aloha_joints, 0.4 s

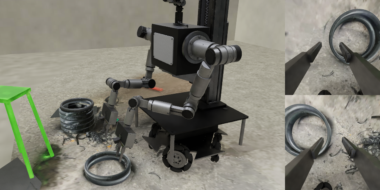R joints 108 -104 -96 -79 -13 83 8, 467 -180 179, 28 0 -96, 1 -100 0, 44. L joints -88 -117 134 -76 33 83 -46, 468 85 168, 29 1 -96, 1 -100 -1, 43. Torso joints 102. Base. Camera 853 1259 967, -38 -86 -34, -91 41 0
[-1.542, -2.045, 2.341, -1.323, 0.570, 1.442, -0.806, 0.47, 1.889, -1.809, -1.674, -1.384, -0.234, 1.445, 0.134, 0.48, 0.102, 0.000, 0.000, 0.000]

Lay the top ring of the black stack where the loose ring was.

[-1.542, -2.045, 2.341, -1.323, 0.570, 1.442, -0.806, 0.47, 1.932, -1.688, -1.543, -1.566, -0.117, 1.682, -0.042, 0.48, 0.102, 0.000, 0.000, 0.000]
